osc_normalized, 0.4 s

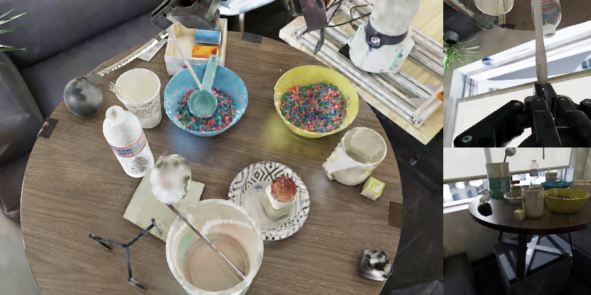R 702 -50 351, 56 -49 -67, 66 75 0, 8. Camera 892 263 679, -32 -34 -89, -73 68 0

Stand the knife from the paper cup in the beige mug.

[-0.357, 0.562, -0.115, -0.011, -0.002, -0.051, 1.00]
